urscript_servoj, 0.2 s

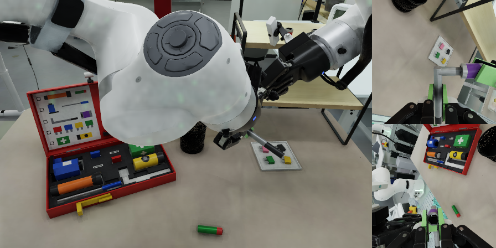R joints 4 -19 4 -134 58 99 -47, 386 -132 285, -18 81 -57, 54 -40 -74, 20. L joints -27 -12 -32 -134 32 161 -125, 328 -119 247, 54 -41 -74, 45 -60 66, 12. Camera -83 26 582, 79 -4 -61, -2 -100 3
servoj([0.0720, -0.3311, 0.0767, -2.3325, 1.0200, 1.7202, -0.8254]) # right
rq_move(192) # right
servoj([-0.4638, -0.2167, -0.5571, -2.3442, 0.5602, 2.8143, -2.1855]) # left
rq_move(218) # left

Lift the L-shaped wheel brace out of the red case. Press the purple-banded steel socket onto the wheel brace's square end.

servoj([0.0778, -0.3397, 0.0843, -2.3523, 1.0269, 1.7356, -0.8316]) # right
rq_move(255) # right
servoj([-0.4640, -0.2163, -0.5569, -2.3433, 0.5614, 2.8187, -2.1854]) # left
rq_move(255) # left
